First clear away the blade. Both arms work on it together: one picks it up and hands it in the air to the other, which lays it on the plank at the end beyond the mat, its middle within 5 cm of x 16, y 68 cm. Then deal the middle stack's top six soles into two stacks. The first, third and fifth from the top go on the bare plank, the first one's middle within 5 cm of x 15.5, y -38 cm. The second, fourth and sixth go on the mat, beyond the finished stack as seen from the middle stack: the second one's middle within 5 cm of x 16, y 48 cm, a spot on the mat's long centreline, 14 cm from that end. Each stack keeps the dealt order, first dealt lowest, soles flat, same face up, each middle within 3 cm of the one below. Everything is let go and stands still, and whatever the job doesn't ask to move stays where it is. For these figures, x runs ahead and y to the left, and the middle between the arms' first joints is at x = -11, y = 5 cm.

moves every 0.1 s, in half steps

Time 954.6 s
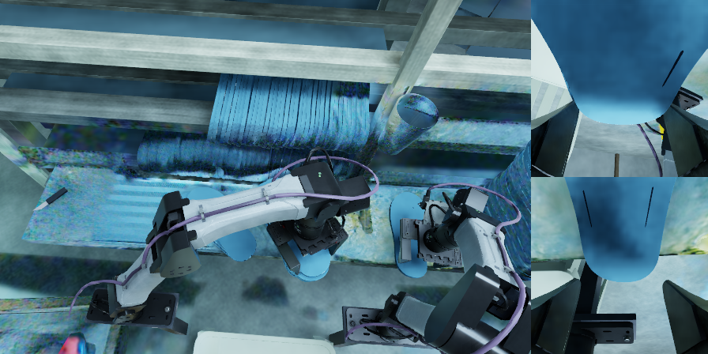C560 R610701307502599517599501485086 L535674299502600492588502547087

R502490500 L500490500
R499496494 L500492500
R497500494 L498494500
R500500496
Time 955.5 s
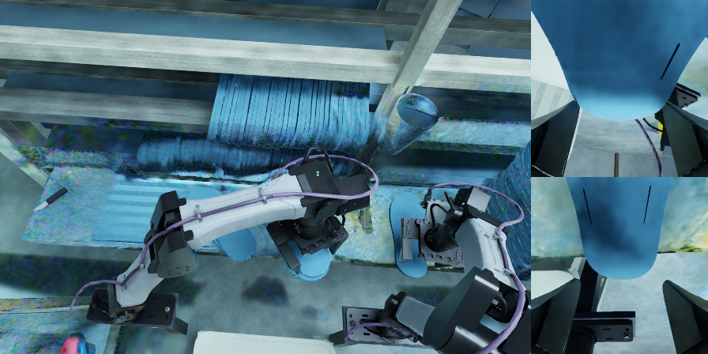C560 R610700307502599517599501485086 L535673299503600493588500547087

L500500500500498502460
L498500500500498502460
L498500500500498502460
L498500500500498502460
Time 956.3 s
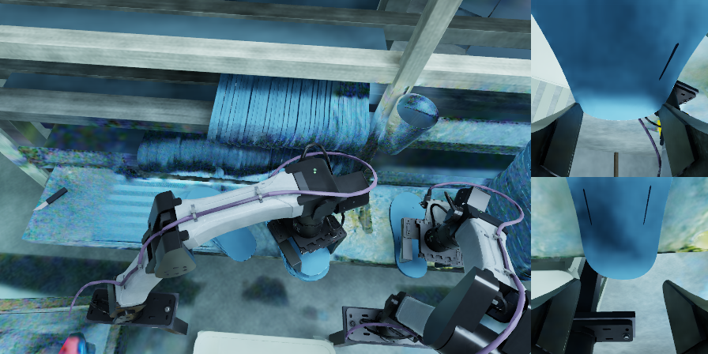C560 R610700307502599517599501486086 L533669299505600493588499547078

L420472504498502504490
L414486507
L414502505498508504490
L418508505498508502490
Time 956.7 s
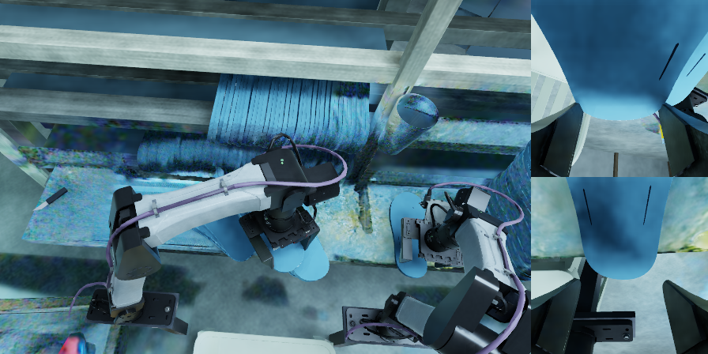C560 R610700307502599517599501486086 L518666299501600492588503548078

L424506508502508496490
L429504512501510494490
L431506511501510494490
L431510513501510494490
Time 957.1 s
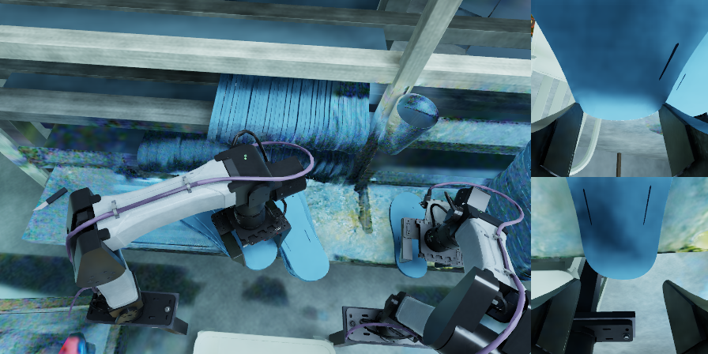C560 R610700307502599517599501486086 L504666301501600491588503548078

L429518514501510494490
L431518511501510494490
R490488497500496500500 L431520515501510494490
R479478494500492500500 L431522515501512494490
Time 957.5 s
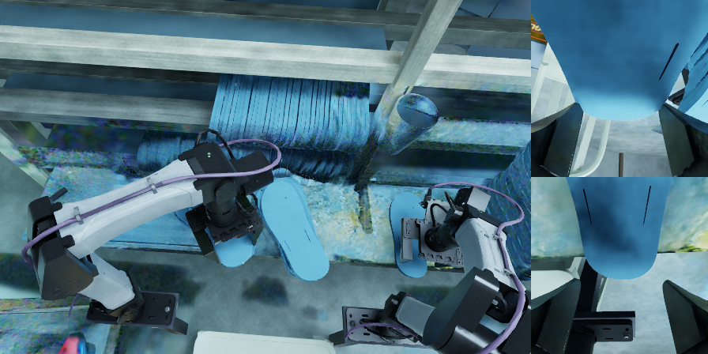C560 R609700307502599517599500486086 L491668303502600492588503547078

R473472491500488500500 L433526515502512496490
R458458486498484502500 L431528515502512496490
R445450478496478502500 L429530517502512496490
R441448474494478503500 L432532519502512496490
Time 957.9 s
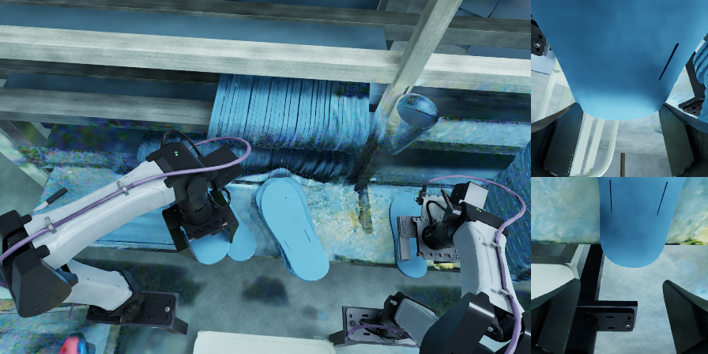C560 R605692307502598520600499495086 L478671305502600491588502547078

R438446468494478503500 L432534521502514498490
R436446465490478505500 L430536521502514498490
R438450464490482505500 L432536521504514498490
R436450463490482503500 L428536522504516498490
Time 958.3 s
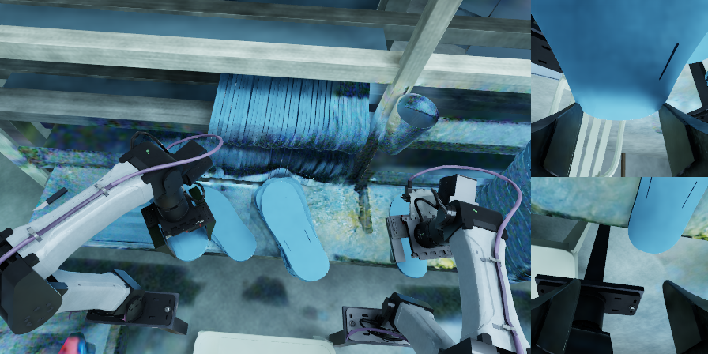C560 R596683305499598521599499510086 L466675308502600491588502547078

R434450461490484503500 L426536522504516498490
R439452460490486501500 L428536522504516498490
R440454462490488501500 L426538522504518500490
R438458462490488499500 L424538522504518498490
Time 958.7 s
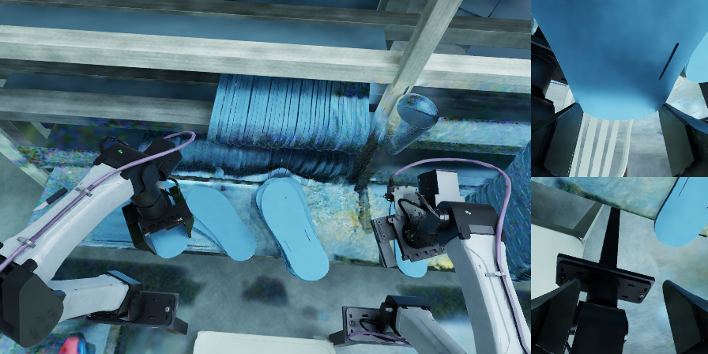C560 R585675302494598520597501525086 L454679311503600491588501547078

R440464464490490497500 L428536522504518500490
R436468467492492497500 L424538522504518500490
R437472470491496495500 L422538522504520500490
R439476474493498495500 L424538522504518500490
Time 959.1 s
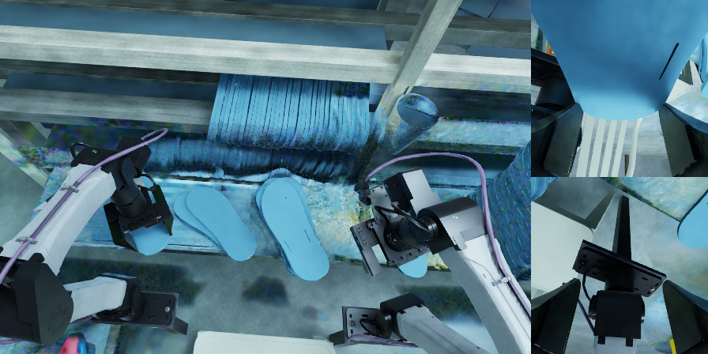C560 R572668298490598519592502538086 L441683314503600492588501547078

R438484480493500495500 L422540522502520500490
R434490485493502493500 L422542522500520500490
R434494489495502492500 L424544522498520500490
R431500493497502494500 L424554524498518500490
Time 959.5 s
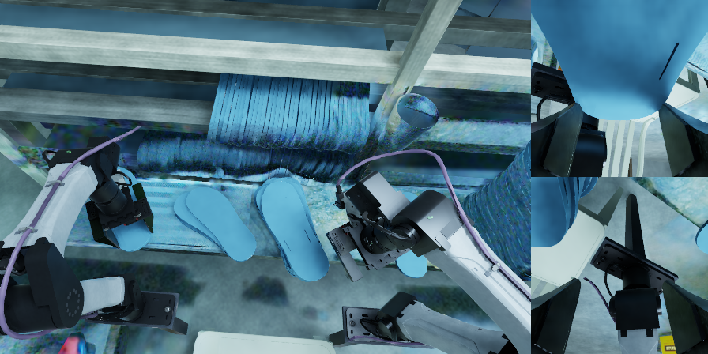C560 R560666295490598514589502546086 L429687317503600493589500545078

R427504496499502494500 L426560526498518500490
R428504500502502496500 L430562525500518500490
R428508506504504498500 L438566527500516500490
R435510509504504500500 L449568528500516500490
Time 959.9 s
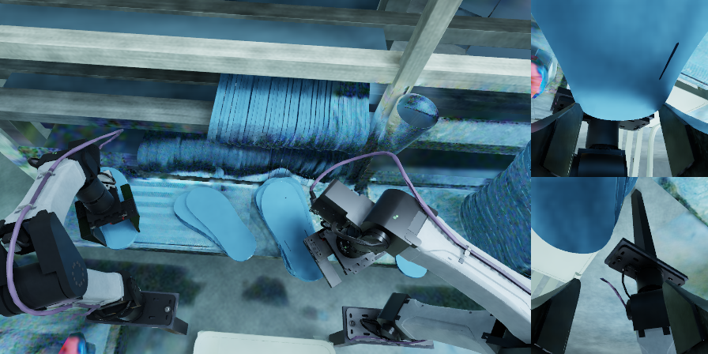C560 R551666293492599511587502550086 L420693320503600492590501543078

R441512510506504499500 L458566524500514500490
R447510512506504499500 L466560522500512500490
R457510513506504499500 L474550517500510500490
R465508512506504499500 L479544514500508500490
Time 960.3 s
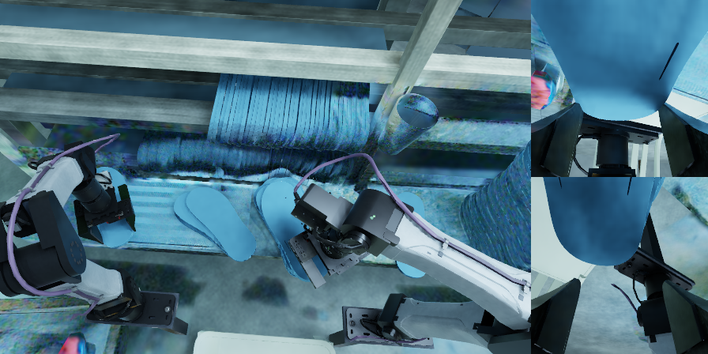C560 R544667293492599511586501550086 L414700323503600493591501541078

R471508511506504499500 L485542510498506500490
R475508509 L486540505
R477508508 L488540503
R477508508504502500500 L490540501496504498490
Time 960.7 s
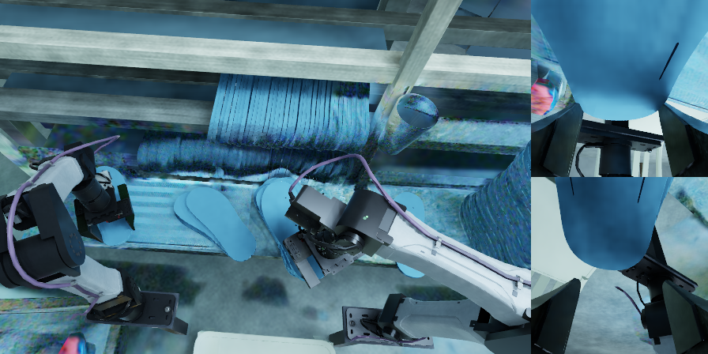C560 R541667293492599512586501550086 L412703325502600494592501540078

R475508509 L490540501496504498490
R477508508 L492538501496506498490
R481508508 L494532499496506498490
R485508508 L498528496496504498490
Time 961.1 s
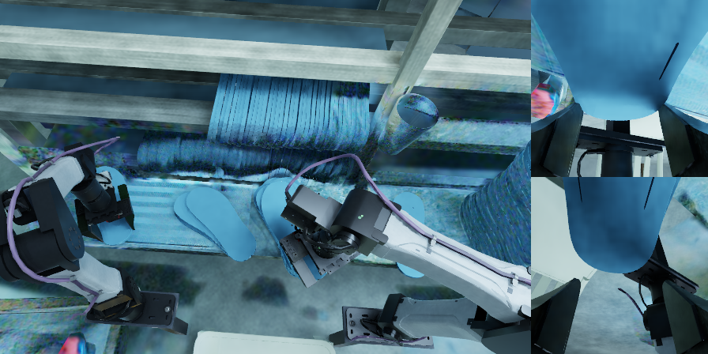C560 R540667293491599512586502551086 L411705326502600494592501540078

R487508507 L499524492496504498490
R487508507 L499524492496504498490
R487508507 L499522490496504498490
R489506507 L499522492496504498490
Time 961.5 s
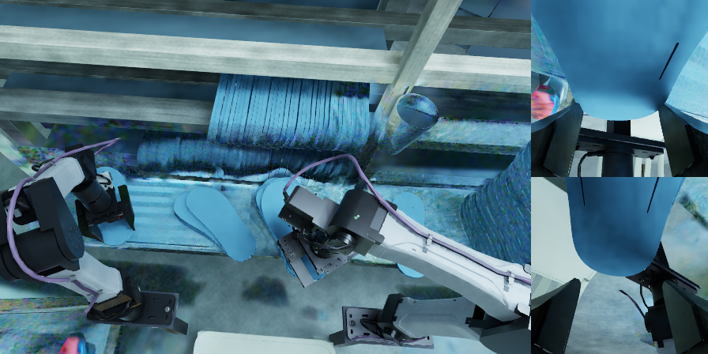C560 R539668294492599512586501550086 L411706326502600494592501539078

R492504505 L499518494496502498490
R496500504 L500512496
R500500502 L500504500
hold
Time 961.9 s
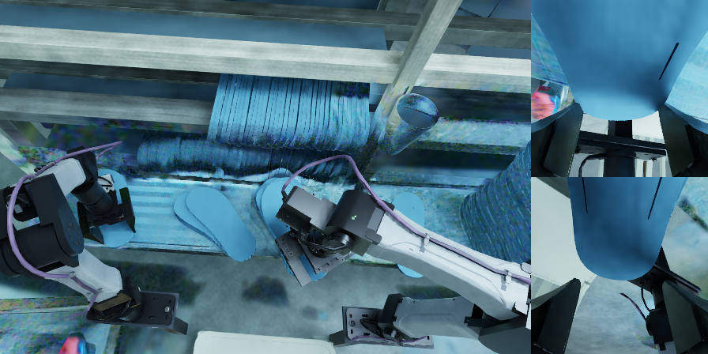C560 R538668294492599514587500550086 L411708325502600493592501538078

hold
hold
R494504501502508502500 L497508506502500500490
R488508503502520504500 L494514515506500501490
R488514501502522504500 L498518504502500500490
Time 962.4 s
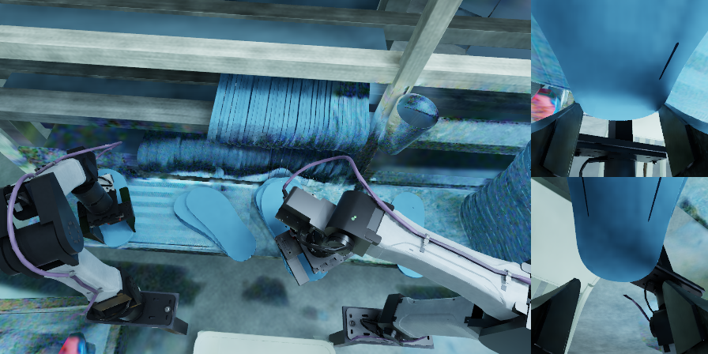C560 R537668295491598515589501546086 L410709326502600494592501538078

R492518501500520502500 L505516491498500498490
R496522496500512500500 L505510491
R500526496498508496500 L503504494
R504528496498500496500 L502502500500500500514
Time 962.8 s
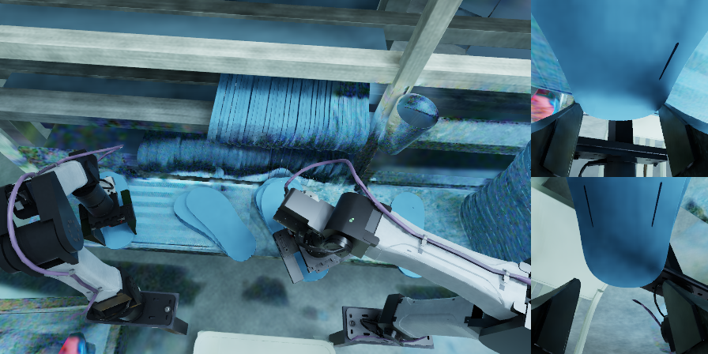C560 R535669295490598517592503540086 L411711325502600493592501538078

R506528499497494494500 L502502500500500500511
R508526501497492494500 L502502500500500500510
R509522505497492494500
R509520507497494494500 L510484479492500497500
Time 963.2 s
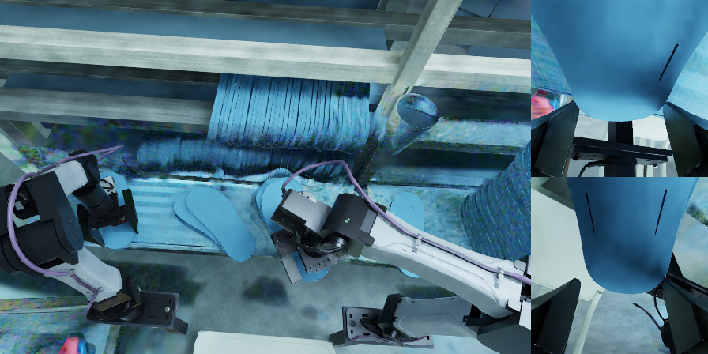C560 R534671296490598517591502541086 L411711325502600493592501538087

R509518507495494492500 L516472462485500494500
R509518505495496492500 L523462449481500492500
R509514507495496494500 L522456445481500492500
R509510505 L518460460487500495500
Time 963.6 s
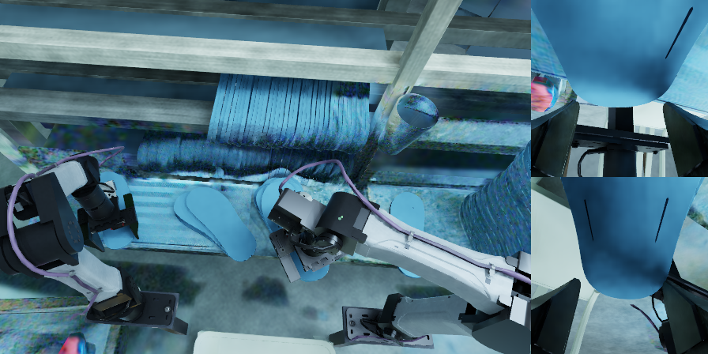C560 R534672297492598516591501542086 L413709320505599486592501538087

R509508505 L508464483496500498500
R506508503 L502468500502500502500
R506508503 L497470510506500503500
R506508503496498496500 L496468517511500505500
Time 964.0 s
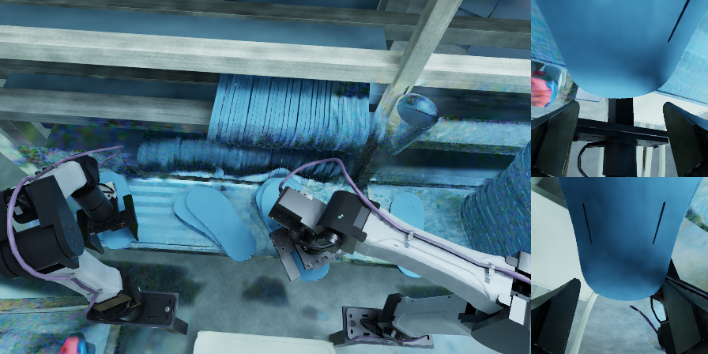C560 R534672297492598516591501542086 L413707319505599485592501538087

R506508503 L494466521513500505500
R504506504 L491466525513500505500
R504504504 L491466527515500505500
R504502504 L492470523513500505500
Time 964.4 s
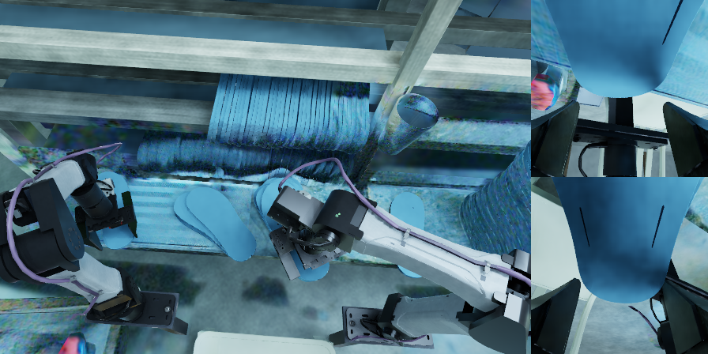C560 R534673298493599515591500542086 L412706321504599488592501538087

R504502504498500500500 L494472519510500503500
R502500504 L496474517508500503500
R502502504 L495476515508500503500
R502502504 L495476515508500503500
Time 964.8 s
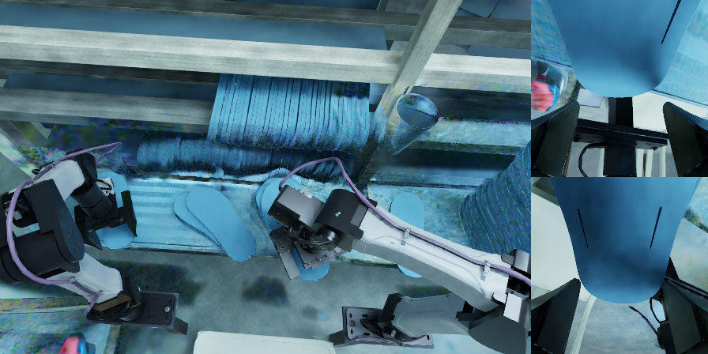C560 R535673298493599515591500542086 L412705321504599489592501538087

L495476515508500503500
L497478512506500501500
L500486504
L504494496
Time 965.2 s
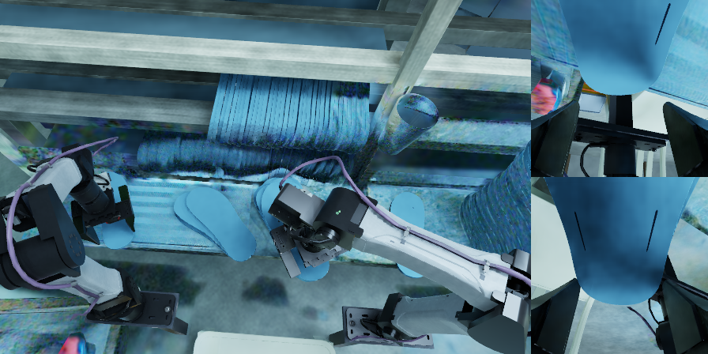C560 R535673299493599516591499542086 L411703324502600493592501538087

L503498494
L504500498
hold
hold
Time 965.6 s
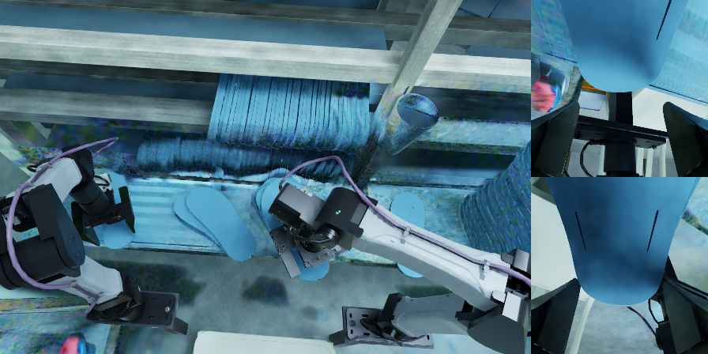C560 R535673298493599515591500542086 L412702323503600492592501538087

hold
hold
hold
R502500500500502498460
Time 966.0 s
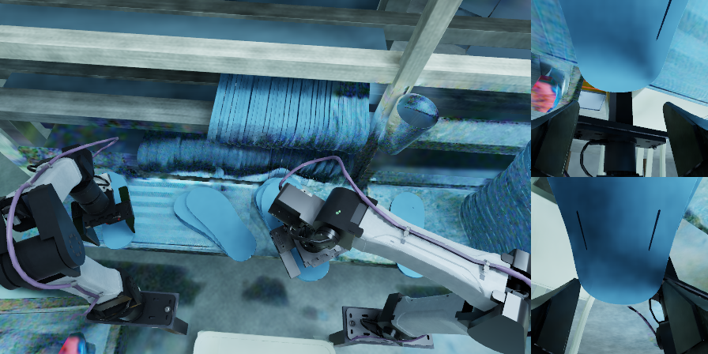C560 R535673298493599515591500542082 L412702323503600492592501538087

R502500500500502498460
R502500500500502498460
R500500500500502500460
R500500500500502500460
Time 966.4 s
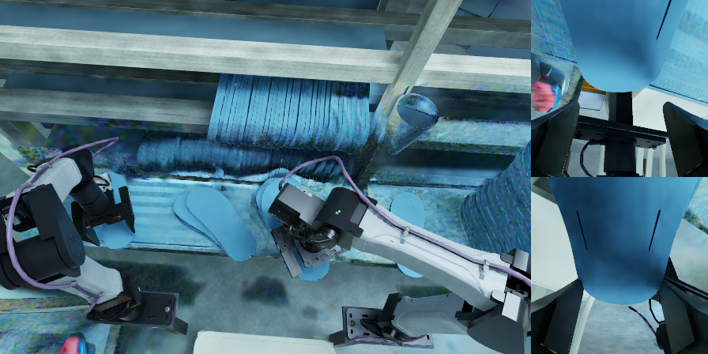C560 R535673298493599515591500542079 L412702323503600492592501538087

R504478500 L520492496
R508456499 L539484490
R538456498500508500490 L564474481500498502500
R573468490500512498490 L579472470498494500500
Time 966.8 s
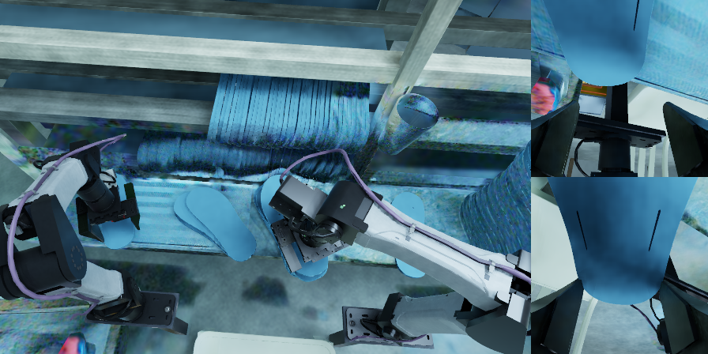C560 R535669300491598516592502539079 L417699324500600496594501535087

R597484482497512494490 L580476461494490499500
R608488475498510496490 L580480455492486497500
R610494472495510494490 L584480455490484497500
R606500473495508494490 L584480455489484495500
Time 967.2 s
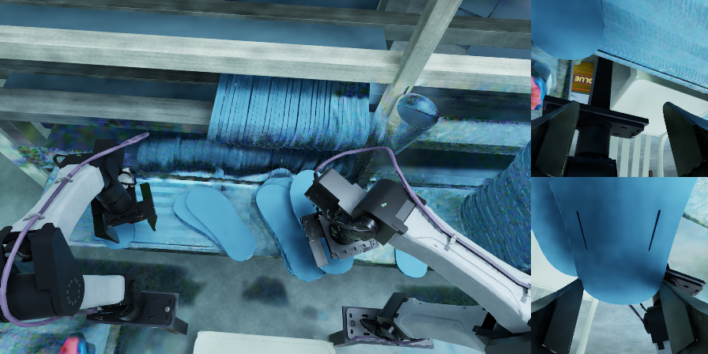C560 R549667300493598518596502529079 L429693321500600498594501534087

R604506473495508494490 L584478457490484497500
R602510473496506496490 L582476457490482497500
R598512474496506496490 L578476462492484497500
R596516476496506496490 L579470468494482499500
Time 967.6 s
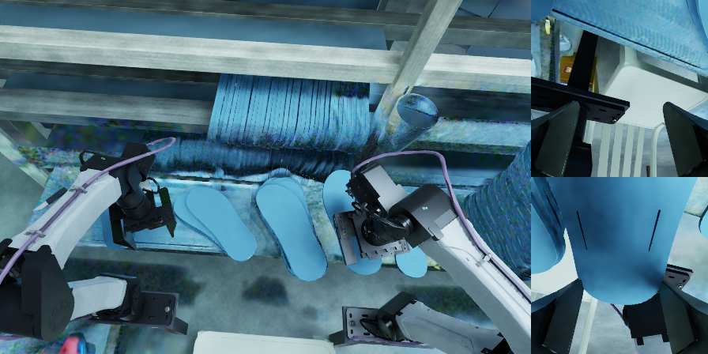C560 R565667300496598519598501518079 L442690316500600496594501535087

R592522478496504496490 L580466475496482498500
R588526481494504499490 L580464479498482498500
R583534483494504499490 L580466477498482498500
R577540490496504500490 L580466475498480500500
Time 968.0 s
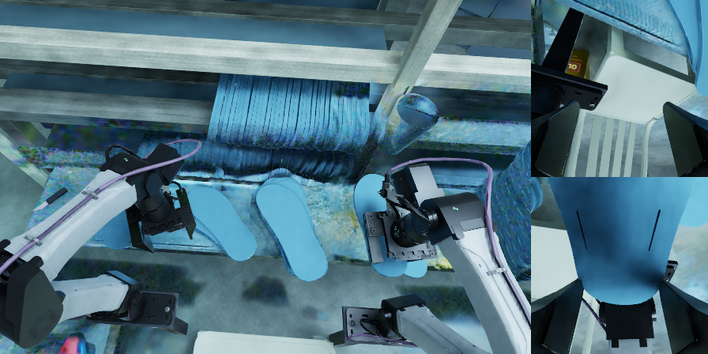C560 R580671300500599516600499505079 L455685313501600498593500536087

R568544495500502500490 L576466476498480500500
R563546507504502502490 L576466478496480500500
R560550518508502501490 L576470478494480503500
R559552522508504501490 L576474478492482503500
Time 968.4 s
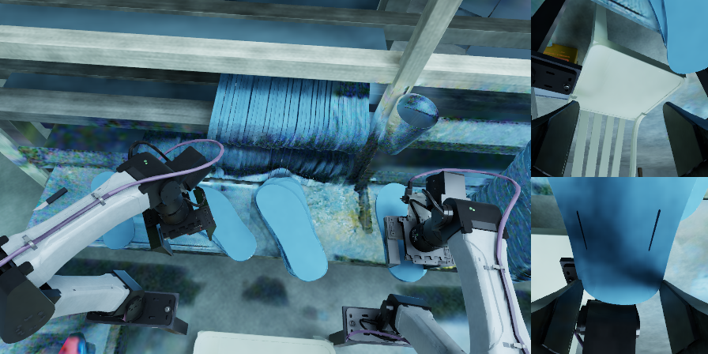C560 R592679299501599513600500494079 L468678309503600500593498538087

R557558526508504501490 L578478478492482505500
R557564530506504501490 L578478478492482505500
R555564530508502499490 L576480480494484505500
R552568535508500499490 L576484480495484507500
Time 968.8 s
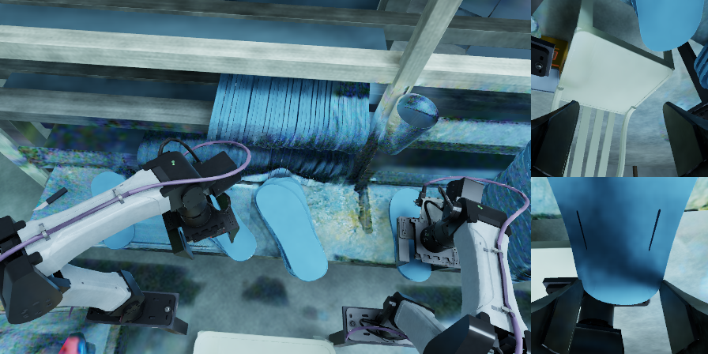C560 R601688302501599512599500486079 L480673306503600500592497540087

R548570537510498499490 L578488480495484507500
R544570538510498499490 L579490482495486507500
R536564534512496497490 L581494483497486506500
R529554531512496497490 L583498483497486508500
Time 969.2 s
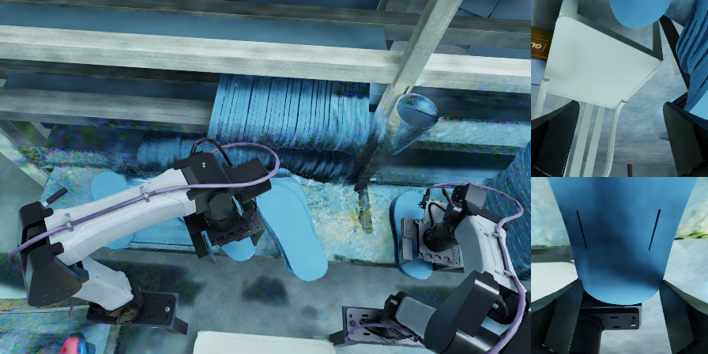C560 R608699305501599512599501483079 L494669303504600500591497542087

R523546528510494497490 L579502484497486508500
R514530521508494499490 L579506484497488508500
R505518514508494499490 L579510486497488508500
R499508506506496499490 L579512486499488508500
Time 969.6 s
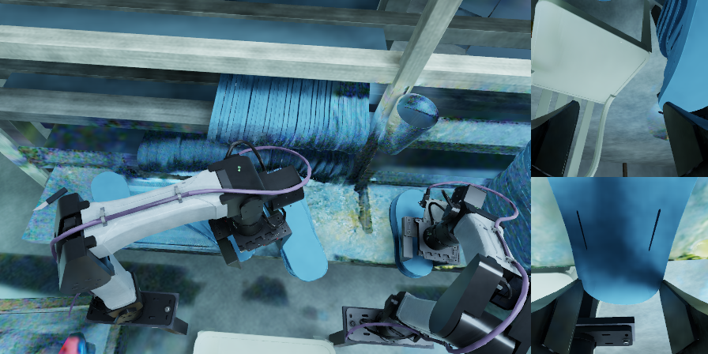C560 R611703308503599514599500484079 L507667300504600499590497544087

R496506500 L581518485499488510500
R494506497 L581522485499490510500
R492506497 L577524488501490510500
R494504497 L569528491501490510500
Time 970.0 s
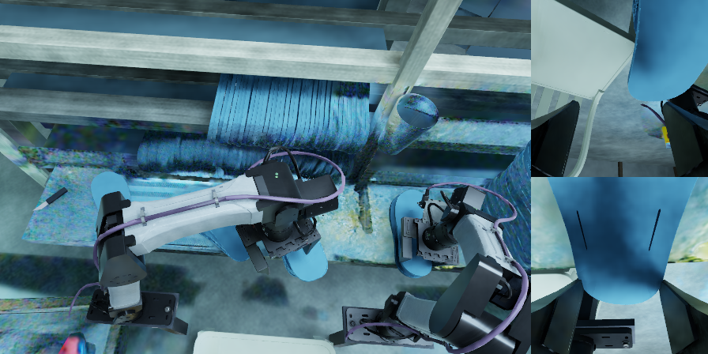C560 R610704308502599515599500485079 L521667297505600499589496545087

R496500500 L557530492501490512500
L548532497501492512500
L538532498501492512500
L530532499501494512500
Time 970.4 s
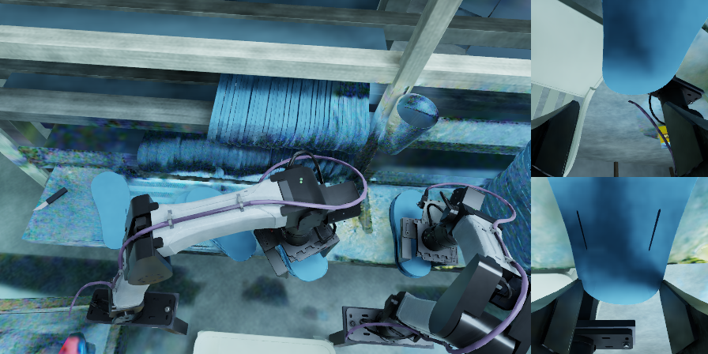C560 R610704308502599515599501485079 L529668295505600499588496547087

L518530500501494512500
L516532500501496512500
L514532501501496512500
L518534500501496510500
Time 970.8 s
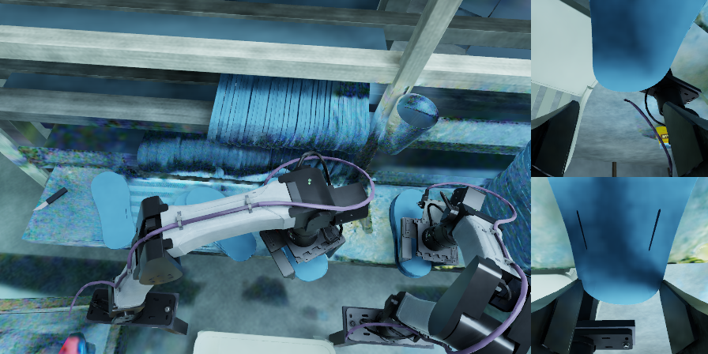C560 R610704308502599516599500485079 L532668295504600499588497548087

L520534498503496510500
L520534500503496510500
L518534500503496510500
L512534503501496510500
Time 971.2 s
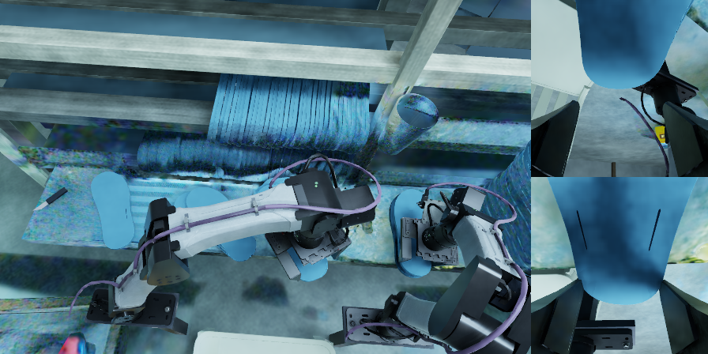C560 R610704308502599516599500485079 L535668294505600500588496548087

L506534503501496510500
L504532504501496510500
L504532504501496510500
L504532504501498510500
L504532504501498510500
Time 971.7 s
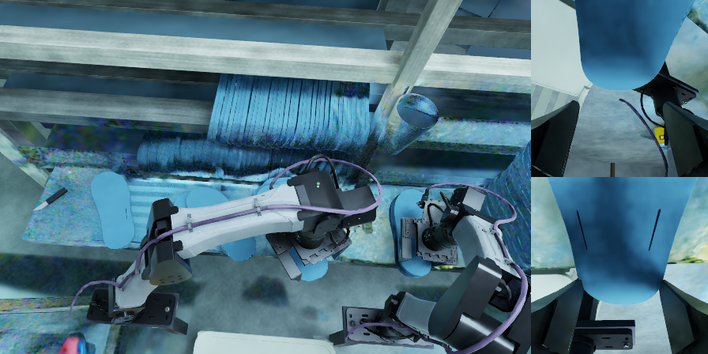C560 R610704308502599516599500485079 L535669294503600500587497549087

L502530504501498508500
L500518502
L500506500
hold
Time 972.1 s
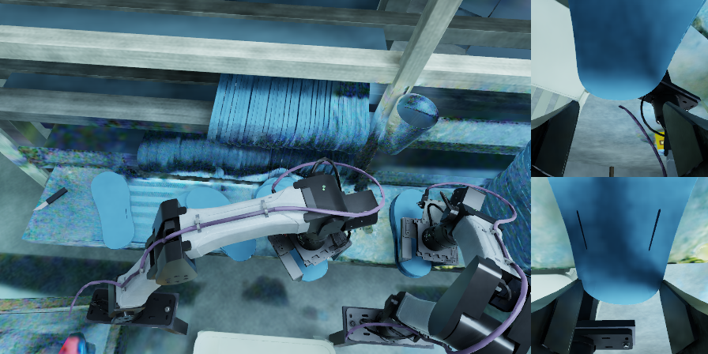C560 R610704308502599516599500485079 L536672295501600500587500549087

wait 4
R505506508504500498490 L502506500500510500500
R510510515508500495490 L504510498502518498500
R505516508504500498490 L504514498502522498500
R500518498498500502490 L504518498500522500500
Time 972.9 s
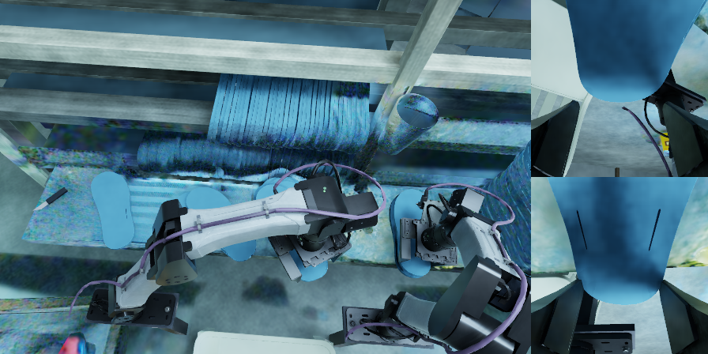C560 R610705308503599517599500485079 L535673294500600500589500546087

R498514496 L508516499500520498500
R498510498 L512516499502516496500
R500508500498500502514 L511516505502512496500
R500508500498500502509 L507516511502508496500
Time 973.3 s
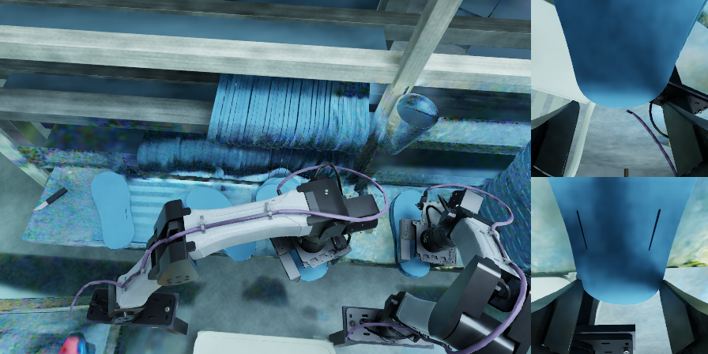C560 R610705308503599517599500485082 L535675294499600500591501541087

R500508500498500502508 L502512518502506496500
R500508500 L498510522500506496500
R485496473489498507500 L496504523502506496500
R475484452483498512500 L499498526501504494500
